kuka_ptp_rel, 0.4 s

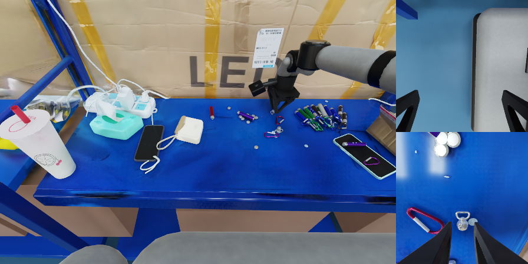R joints -65 29 -60 -62 -13 14 -77, 612 -205 22, -1 -1 -100, 99 13 -1, 24. L joints 58 60 -6 -107 40 11 13, 73 287 -375, 28 -1 -96, 0 -100 1, 89. Torso joints 512. Base. Camera 65 59 459, 70 2 -71, 1 -100 -1

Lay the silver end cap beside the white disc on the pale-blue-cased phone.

R: PTP_REL {A1 0.81, A2 -0.38, A3 0.11, A4 0.57, A5 -0.42, A6 0.00, A7 0.68}
R: GRIP(6.3)
L: GRIP(89.1)
